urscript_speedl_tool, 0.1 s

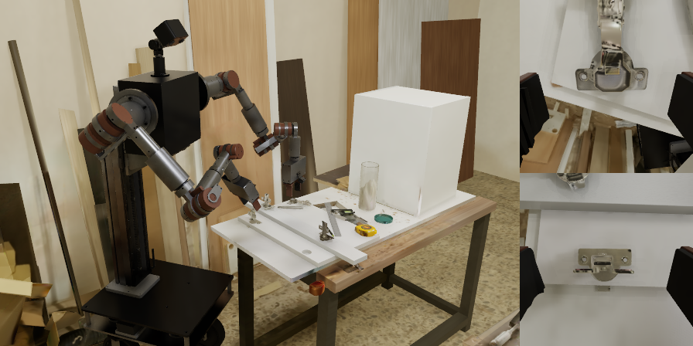R -35 783 1786, 40 86 33, 64 0 -77, 72. L 150 814 2001, 0 100 0, -52 0 -85, 68. Camera 887, 0 34 94, 100 0 0

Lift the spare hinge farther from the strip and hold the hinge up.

speedl(in_tool([0.000, 0.000, 0.000, 0.00, 0.00, 0.00]), a=5) # right
rq_move(0) # right
speedl(in_tool([0.000, -0.002, 0.026, 0.01, -0.01, -0.05]), a=5) # left
rq_move(52) # left
